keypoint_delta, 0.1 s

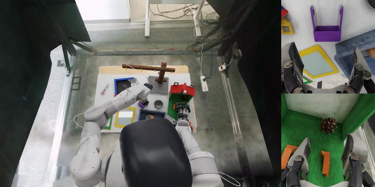R 318 1191 415, 17 30 94, 96 -28 -8, 58. L 0 1164 419, 3 100 4, 82 0 -58, 93. Camera 1239, -1 92 39, 100 1 0

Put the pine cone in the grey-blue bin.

R505504520495501499505506496 L501533498490500503505500492
